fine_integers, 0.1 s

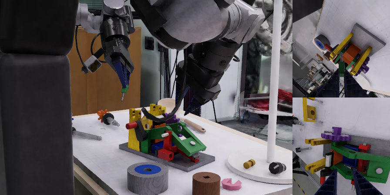R 316 -37 137, -1 59 -80, 37 -74 -56, 29. L 253 168 165, -20 -67 -72, 67 44 -60, 9. Camera -261 -909 385, 47 86 -21, 88 -48 0
31578,-3701,13740,-24644,-4792,-1443,2901,25267,16808,16533,11465,25831,-11405,946

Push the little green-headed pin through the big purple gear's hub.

31575,-3701,13739,-24642,-4795,-1453,2962,26333,16490,16942,13266,24602,-10888,0
